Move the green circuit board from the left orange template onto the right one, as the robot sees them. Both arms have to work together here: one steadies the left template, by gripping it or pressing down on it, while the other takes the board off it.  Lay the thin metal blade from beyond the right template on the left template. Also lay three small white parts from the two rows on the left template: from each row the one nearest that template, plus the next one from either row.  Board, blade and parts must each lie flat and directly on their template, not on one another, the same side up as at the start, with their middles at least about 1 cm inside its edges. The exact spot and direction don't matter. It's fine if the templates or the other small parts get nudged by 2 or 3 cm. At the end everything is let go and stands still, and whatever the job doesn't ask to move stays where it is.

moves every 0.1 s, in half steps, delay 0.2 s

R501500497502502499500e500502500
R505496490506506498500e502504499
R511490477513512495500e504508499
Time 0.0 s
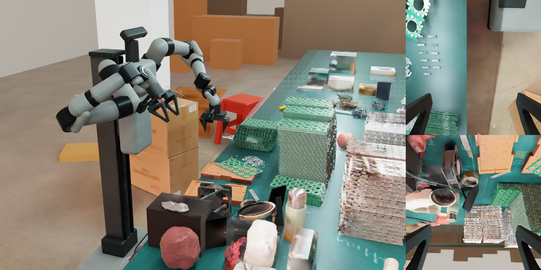C520 R471624638555581479534501594089e378622629 L515674740500600502405499531089e482586808

R519486463521520492500e506512498
R523480447527528488500e508518499
R527480439535532485500e513522500
R531482433541536483500e515526499
R535486427545538483500e522528496
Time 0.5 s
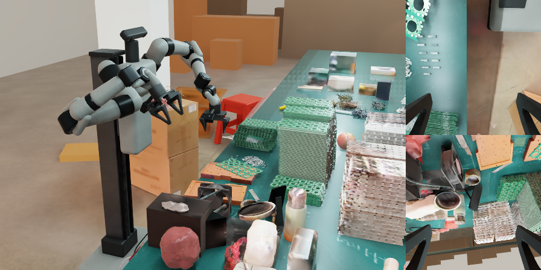C520 R476622630556581485549482585089e380625629 L515674740500600502405499531089e482586808

R538492424548538485500e528530494
R541496421550538486500e532530495
R545504426553536487500e538530494
R551514430554536491500e543530495
R557524441555532493500e545528496
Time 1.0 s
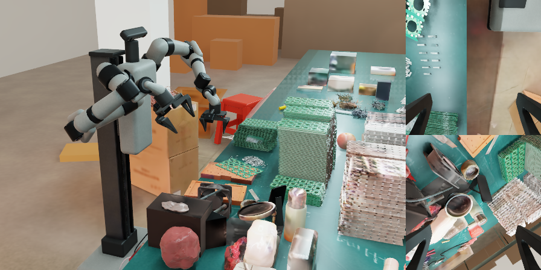C520 R485623614561579499567449555089e386631628 L515674740500600502405499531089e482586808

R561530452553530493500e550526497
R565538463550526497500e552524498
R570542476548522502500e555520499
R573542490544520505500e557516498
R571538502540516505500e553512500
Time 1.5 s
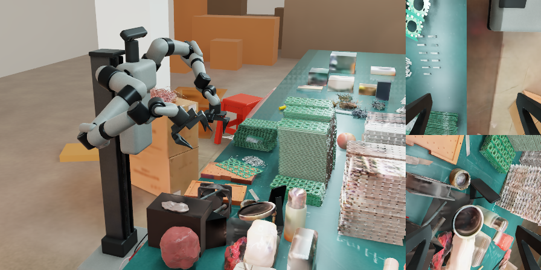C520 R502635603564574522575434505089e398638627 L515674740500600502405499531089e482586808

R566536512534512507500e549510501
R561536516529510509500e548506502
R554530521524508506500e541504502
R545522518519506506500e533502503
R532518512513504506500e526500501
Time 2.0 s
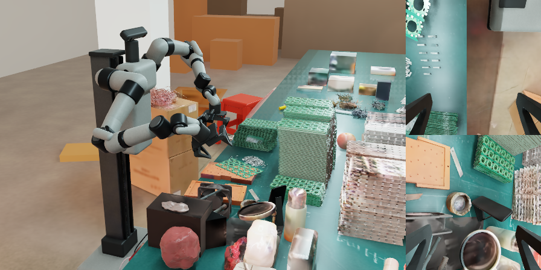C520 R518645608561570536579442480089e410640627 L515674740500600502405499531089e482586808

R518510504508504504500e515500501
R508502497e506500500
R502502495
R502502495
R501504496
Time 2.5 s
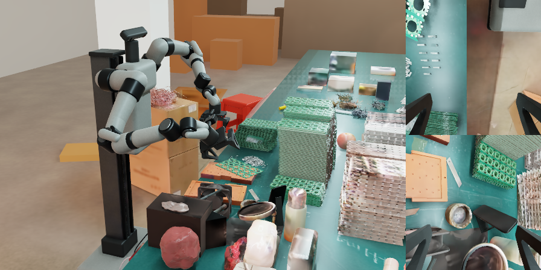C520 R522647610559570540580446476089e414640627 L515674740500600502405499531089e482586808

R501504496
R500502494
R500504494
R501502496
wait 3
R507512525501504504460 L495508481499508492460
R515524552503510509460 L487518460498514482460
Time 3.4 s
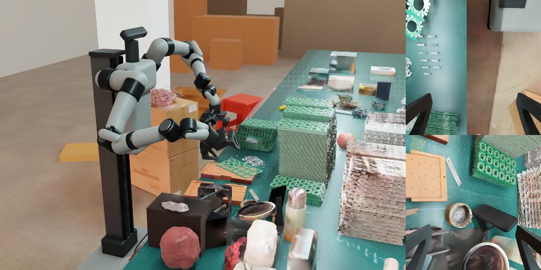C520 R523648610560570540580446474089e414641627 L515674740500600502405499531089e482587807

R518528579504508511460 L481524447495518481460
R519528580503506509474e489500500 L478522440495520481460
R518528572503508509489e492494495 L484522446496518478460e529518462
R514526572502508512500 L479522444495518481475e532516459
R516522573502508510500 L493514447496518478500
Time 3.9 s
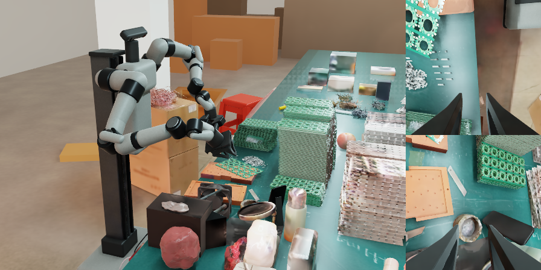C520 R527655621558573537581454463029e414643629 L512679732515599500410513542015e486592803

R517520577503508509500 L499514445495518474500
R519514576503508508500 L485520448496518478500
R521512573503508508500 L485520448496518478500
R521512575505508507500 L484524446496518478500
R522512573505508507500 L483524447497518480500
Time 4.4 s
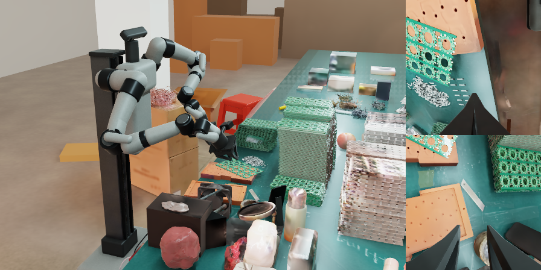C520 R531665636552579534582466453028e416644630 L509683719533594493422531554000e492599793

R522510573503508508500 L486524450495518481500
R522510573503508508500 L490524455495518481500
R524510570505508507500 L493526462497516480500e512528451
R523514568505510507500 L503536467498510488500e509528461
R523522564505512509500 L515544471
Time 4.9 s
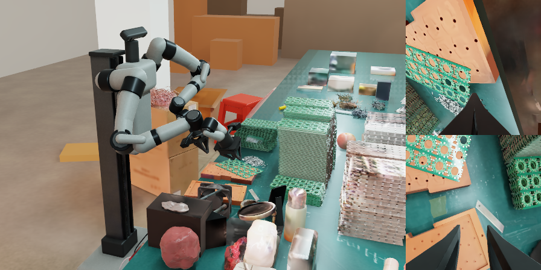C520 R535671654547582532580476444028e425645634 L506689708547587484438546563000e497607782

R521526563506510511500 L523548477
R521524563506510511500 L510532486
R522522566504512511500 L499516492
R522524566504512511500 L498508494
R522524566505510509500 L498508494
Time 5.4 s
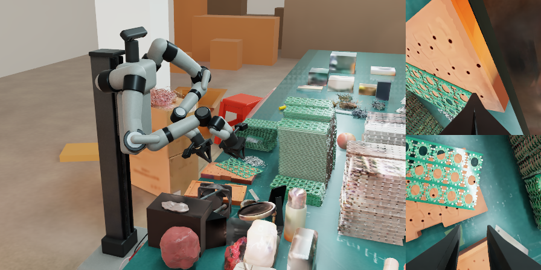C520 R540678670543585531575486436028e435647641 L509698704550585484441547565000e498614777

R523524564505512509500 L501508496
R520526567506510511500 L501508496
R517530558505508509500 L502506495
R513530540504506505500 L502504493
R507534530502504506500 L502502493
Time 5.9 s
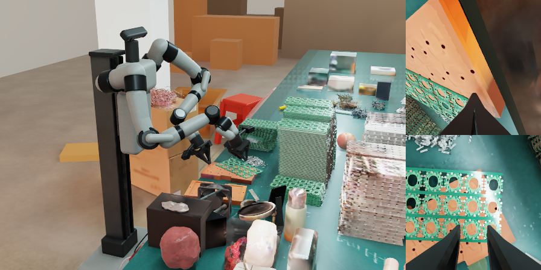C520 R546686686537588530569496427028e446649653 L508700704550585484440547565000e497615776

R501534525502504506500 L502502493
R500528523504502505500 L502502495
R499518515 L502500495
R498518507 L502500495
R499518503 L502502493
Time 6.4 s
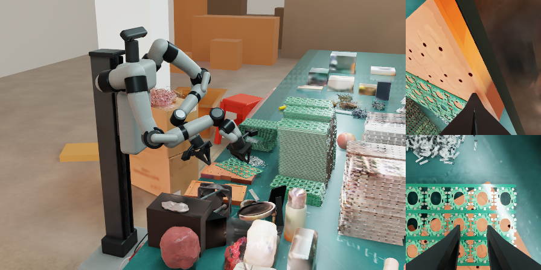C520 R547691691536588530566499425028e449651659 L508701704550585484440547565000e497616776

R497520503 L502502495
R497516503 L502502495
R499516503 L503502497
R499514503
R499510503 L501504497
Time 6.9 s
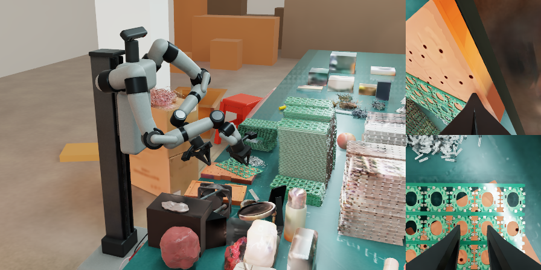C520 R547695692535589531567500426028e449652660 L509701704550585483441547565000e497616776

R500506500 L501508497
L501508497
L501506497
L501506497
L501508497
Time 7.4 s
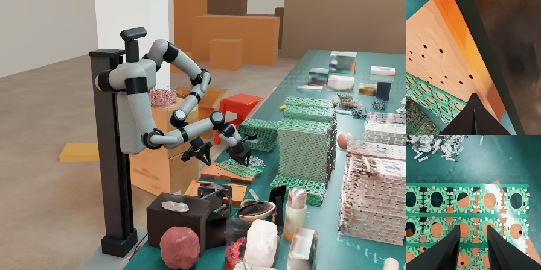C520 R547696692535589531567500426028e449652660 L509701704550585483441548565000e497616776

L501508497
L501506497
L501506497
L501506497
L501508497
L501506497
L501506497
L501506497
L501506497
R501512497500504500500 L501506497
R503524497 L501506497
R501526497500504500500 L501506497
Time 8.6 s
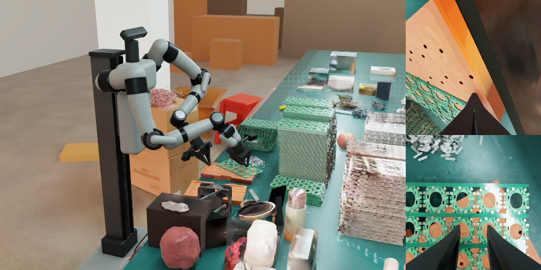C520 R547696692535588531567500425028e448652661 L509701704550585483441548565000e497616776

R500518500 L501506497
R503508501 L501508497
R503506501 L501506497
R501508502 L501506497
R498510501 L501506497
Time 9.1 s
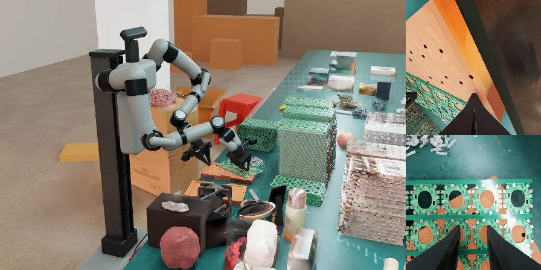C520 R548701691536588530565499424028e448654663 L509701704550585483441548565000e497616776

R496510501 L501506497
R496512501 L501506497
R496512501 L501506497
R500500500 L501506497
R500500500500500500500 L501506497
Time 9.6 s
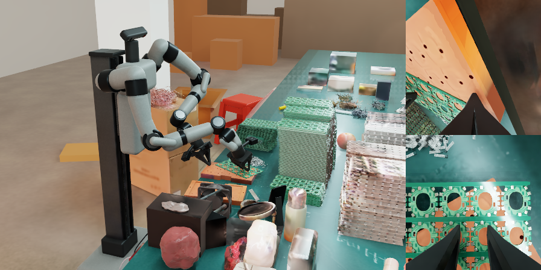C520 R548701691537588530565499424028e448654663 L509701704550585483441548565000e497616776

L501506497
L501506497
R497500503 L501506497
R495504504501500502500 L501506497
R497504503 L501506497
R497502503 L501506497
R496504501 L501506497
R496504501 L501506497
R496504501499500503471 L501506497
R496504501499500503471 L501506497
R497504497499502503480 L501506497
R497504497500502500481 L501508497
R499502498500500500481 L501506497
L501506497
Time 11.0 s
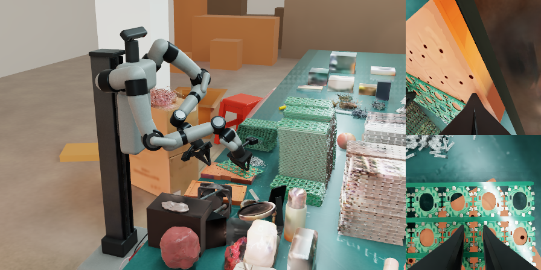C520 R548701691537588530565499424020e448654663 L509701704550585483441548565000e497616776

L501506497
R497494499 L501506497
R498484501 L501506497
R499452498 L501506497
R501424497 L501506497
R508432504 L501506497
R514452510502496493490 L501506497
R506478515 L501506497
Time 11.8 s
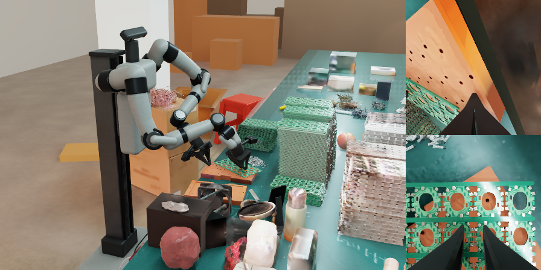C520 R547695688535590527563499422020e449652660 L509701704550585483441548565000e497616776

R502482516 L501506497
R503482514 L501506497
R503482514 L501506497
R504484511 L501506497
R503490508 L501506497
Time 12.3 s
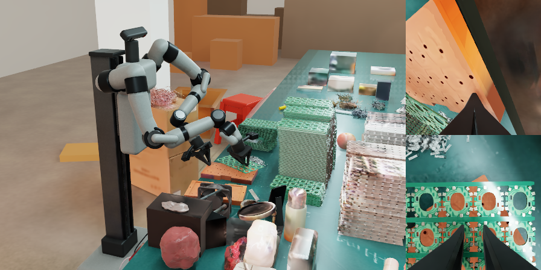C520 R548694689535589528563499422020e450651660 L509701704550585483441548565000e497616776

R501494504 L503506497
R501494504 L501506497
R501496504 L501506497
L501506497
L501506497
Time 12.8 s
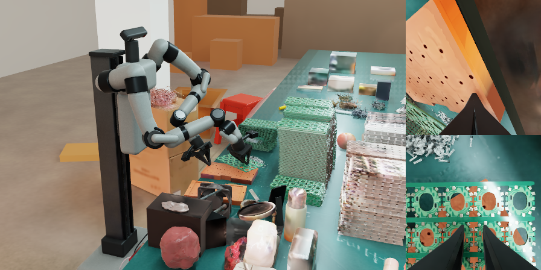C520 R548692690536589529564499423020e449651659 L509701704550585483441548565000e497616776

L501506497
L501506497
R488500473 L490494502
R474500446500496500490 L479482506
R464506424498494501490 L471470508
R476512441 L479478506
R477512449498494501490 L478482516502502499515
R470510447502486499490 L464484530503504501515
R463512422500486500490 L449484536503506501513
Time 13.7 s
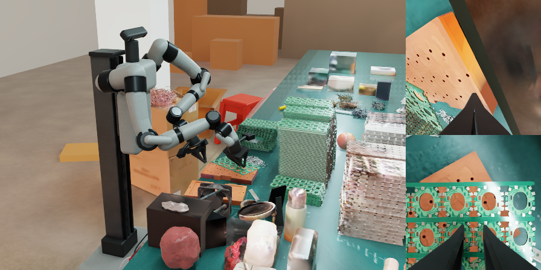C520 R543691680535589530567499426020e443650651 L503698704549585482441548565000e497615776

R474516439496494501490 L475488524
R472514453499490503490 L494492517504510501500
R472508446500486500490 L505492519508518504500
R463512422498486501490 L503494526511524507500
R473514444496492501490 L504496522508514504500
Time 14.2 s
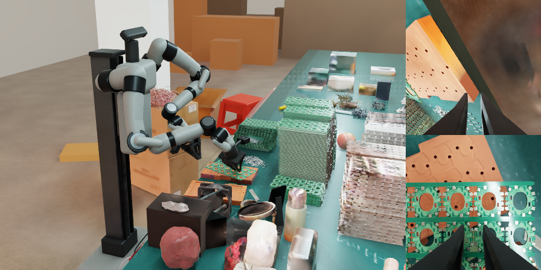C520 R536692667531588536576499435020e435649642 L496695709546587480447545572013e497610779

R471514455499490503490 L508496523508512504500
R472508446500486500490 L503500525509518507500
R463512422498486501490 L511498534511522507500
R471512445499492503490 L512496526508512504500
R469520450499492504490 L516498526510512503500
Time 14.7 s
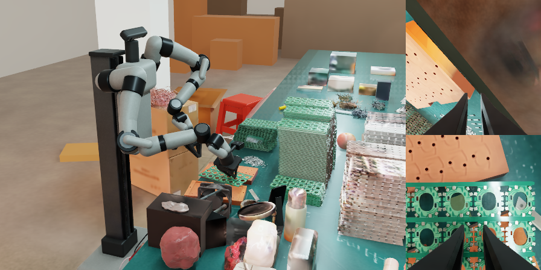C520 R530693655528588538582499443020e428646636 L496695713538590479456538581014e496598783

R465520440501486502490 L513500529510518505500
R459524417499486503490 L518500538512522504500
R467528438498494505490 L517498528509512501500
R478542468500500506490 L519498529512518504500
R487550481 L517500534514528510500e475462526
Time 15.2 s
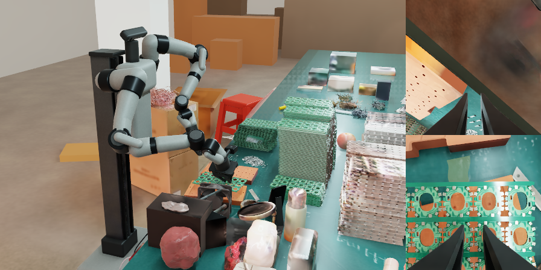C520 R524693641524588540588497453020e422644631 L498695719530593479468530590014e493587787

R487550483e498500501 L533498543517532506500e474462529
R491538486e497498499 L537496537517532506500
R496524489 L551494528515532507500
R498518484 L565490521515532507500
R496514484496502501514 L579490512515532507500
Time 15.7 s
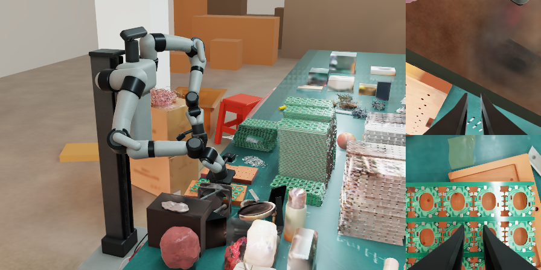C520 R522700640522588542589500454020e421644631 L501696725516597484491518598014e490580790

R497512486496502501509 L578490497516534509500e519504472
R497512486498502501508 L550492490510522505500e517508481
R497510486 L547498494508520505500
R496510484 L540508505513528512500
R496508489 L554500495510520503500
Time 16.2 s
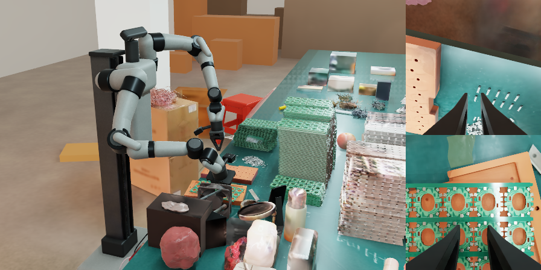C520 R522700640522588542589500454029e421644631 L518693726507599491515508599014e492578785

R498500494 L538508486505516502500
R498494494 L520522491507518506500
R499490496 L530526493506512504500
R497490499 L516516492501508504500
R498484501 L502514493
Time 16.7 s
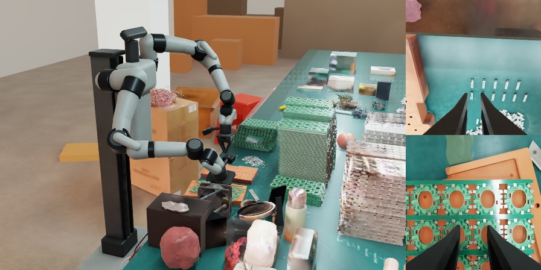C520 R522701639522588541589500454029e421643631 L528696727501600499530500595014e497582777

R497480499 L497514497
R499476503 L499512498
R502472506 L501510497
R505472507 L501508497
R505474507 L499508496
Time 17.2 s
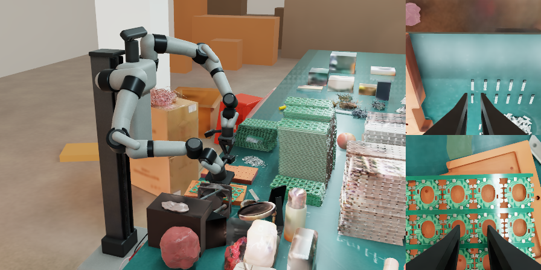C520 R521700638521589540588501452029e421642630 L529699726500600500533500594014e498585774

R502474506e498484488 L499508496
R502472506e498482488 L501510497
R503476503 L504506499
R504486511 L501504497
R502492512 L503500497
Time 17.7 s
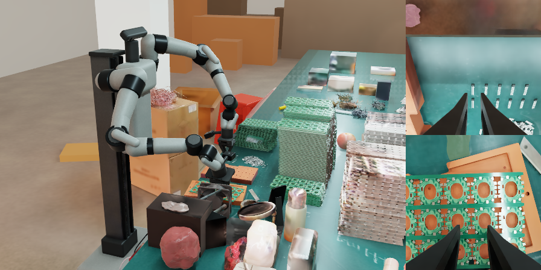C520 R521696637522589540588500452029e421640628 L528701726499600500533500594014e499586774

R502492512 L503500497
R502492512 L501500497
R502492512 L501500497
R503494508 L501500496
R501496504
hold
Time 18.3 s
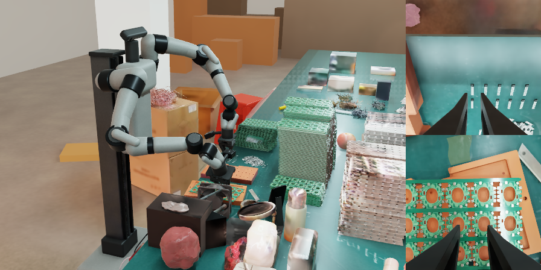C520 R522695638522589541588500453029e421640628 L529701726499600500533500594014e499586774

hold
hold
hold
R515500499492492501500 L504514499
R530502500482484502500 L506526498
R543500495475478503500 L503528497
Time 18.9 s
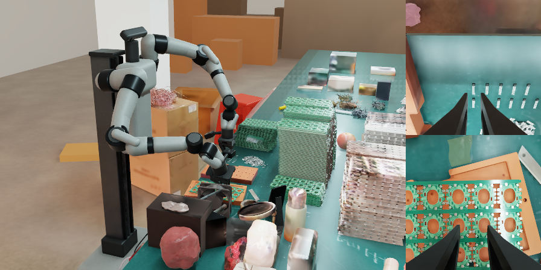C520 R522694639521589540589499454029e423639629 L529701726500600499533501594014e499587774

R540504487474476505500 L501524496
R541504489474476505500 L502516495
R543502490474476505500 L501512497
R544502492474476505500e564464513 L498508501
R542504493475476507500e563462515 L501508502
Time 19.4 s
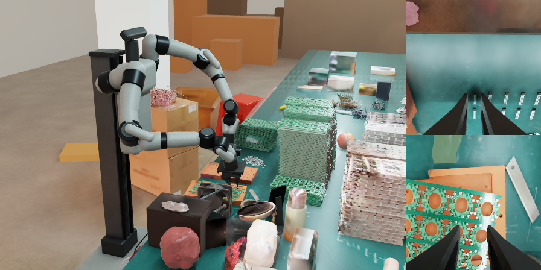C520 R532694639514596524596493473029e434635630 L530706725499600500533501594014e500591772

R545500490474476505500 L503506501502500499486
R547498489474476503500 L503506501502500499486
R544502497472476506500 L497502497500500500495
R539506496473476508500 L500500500
R539506496475476507500 L498488501
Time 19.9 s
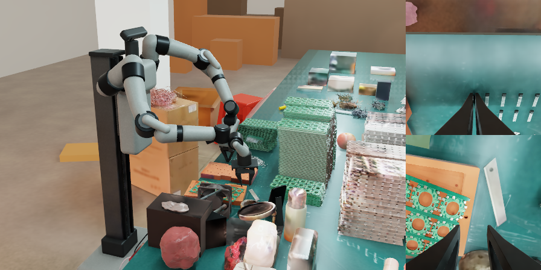C520 R543694638508600504600492496029e448628635 L530707726499600500533500594002e500591772

R541504496474476505500 L498478501
R529510498481482505500e548470538 L496464499
R520514501487488505500e534476530 L501458504
R511514494491492503500 L506460511
R506514493492494503500 L502470510
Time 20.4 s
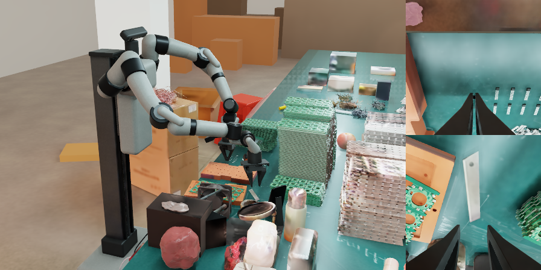C520 R552695638505599484599497517029e460622643 L529703723499600498534502594003e500589772

R504514494494496502500 L498476507
R502512493 L498480507
R500508494497500503500 L497486510
R497510491 L499492509
R495514491 L496496508
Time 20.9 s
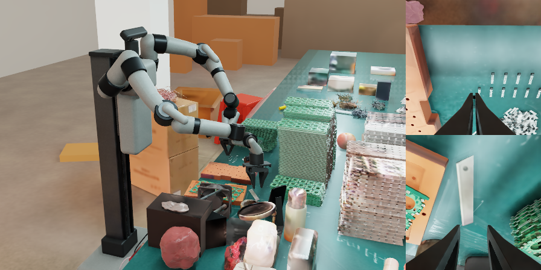C520 R554697639505598480598499522029e464621647 L530697723500600498533502594003e499585773

R493516492 L496496508
R491520493 L496496508
R491520493 L496496508
R490516491 L498498507
R489514493 L498500505
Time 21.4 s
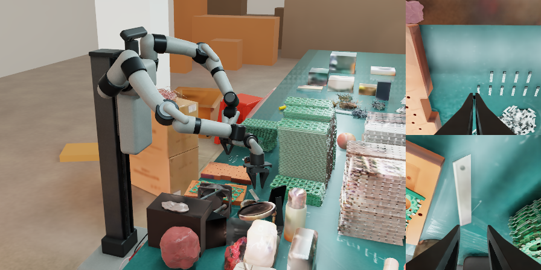C520 R555698639506598479598499522029e465621648 L530696724500600498533502594003e499584774

R491514493
R491514493
R489514493
R492510495
R495506498
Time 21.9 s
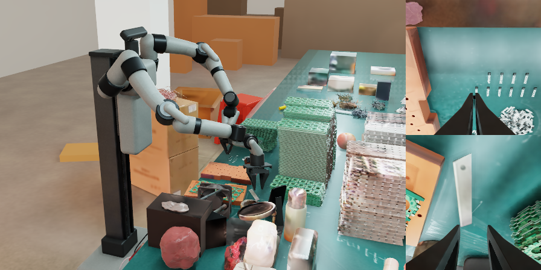C520 R555699638505598479598500522029e465621649 L530696724500600499533501594003e498584774

R497504499
R499502496
R499502496
hold
hold
